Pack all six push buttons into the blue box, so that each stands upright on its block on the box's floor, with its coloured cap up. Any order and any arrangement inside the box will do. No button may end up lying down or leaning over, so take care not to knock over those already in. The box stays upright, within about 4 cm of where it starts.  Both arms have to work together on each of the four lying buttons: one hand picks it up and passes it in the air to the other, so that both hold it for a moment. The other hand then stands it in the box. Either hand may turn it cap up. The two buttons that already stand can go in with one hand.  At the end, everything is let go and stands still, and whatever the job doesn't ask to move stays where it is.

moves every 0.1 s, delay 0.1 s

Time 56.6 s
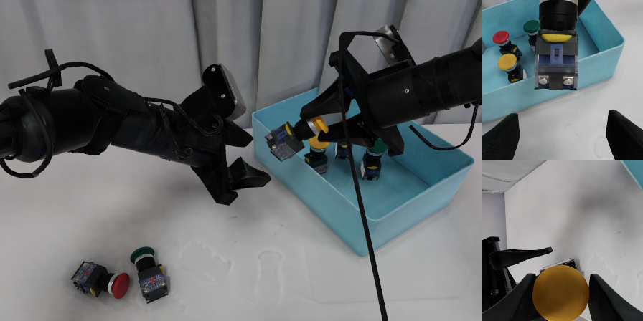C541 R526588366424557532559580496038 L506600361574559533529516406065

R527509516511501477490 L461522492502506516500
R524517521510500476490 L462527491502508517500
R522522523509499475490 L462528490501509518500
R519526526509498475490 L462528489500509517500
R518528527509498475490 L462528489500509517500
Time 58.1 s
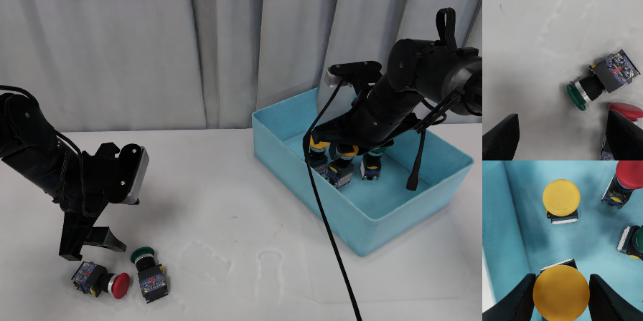C541 R544618385483591538596506529038 L460623350535592518486524404065

R505512517506499494490 L471517486495506511500
R505508516506499495490 L474515486496505510500
R504504516506499495490 L478514487496505509500
R505502515507499495490 L481513488496505508500
R505500514507499495490 L483512489496504507500
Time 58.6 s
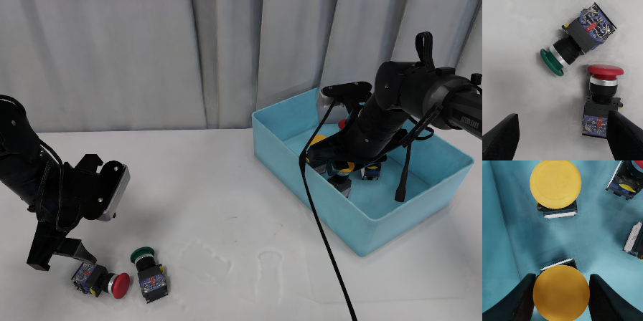C541 R544628386485593534596505529038 L450626347526596514477520405065

R505499513507499495490 L484512489496504507500
R504496514507499495490 L487511490496503505500
R505498514507499495490 L487511490496503505500
R505501512506499495490 L486511490496503506500
R505504511505499495490 L486512489495503506500
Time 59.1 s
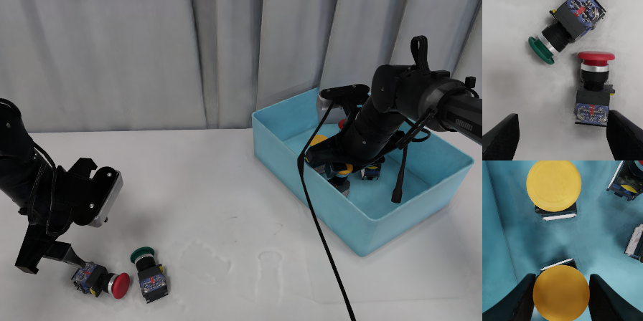C541 R544629387485593534596505529038 L448627346523596513475519405065

R505506511505499495490 L485512489495503506500
R506506510505498495490 L487511490496503505500
R506506508504498495490 L490511491496502505500
R506506508504498495490 L492510491496502504500
R506506508504499495490 L493510492496502504500
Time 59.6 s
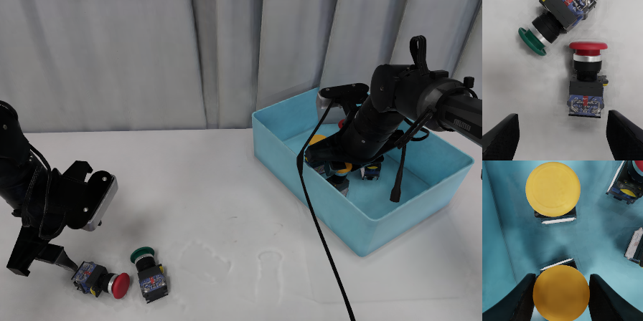C541 R544629388485593534596505528038 L445627346521597512473517405065

R506506507504499495490 L493510492496502504500
R507506507504498495490 L493510492496502504500
R506506507504498495490 L494509493497501503500
R506505506504499495490 L496507495497500502500
R505505503502499496490 L498505497
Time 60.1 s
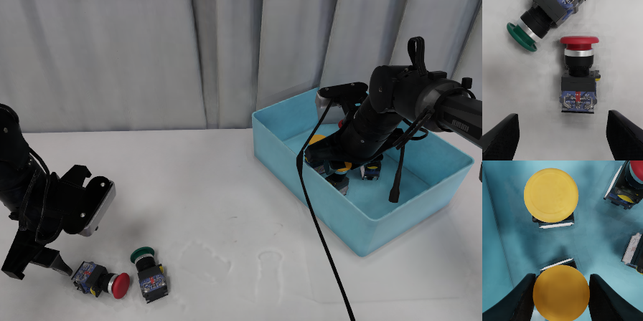C541 R544629389486592536596503529038 L444628344518598510471515405065

R505505502501499497490 L499503499
R505505500
R504505500
R504504499
R503504498
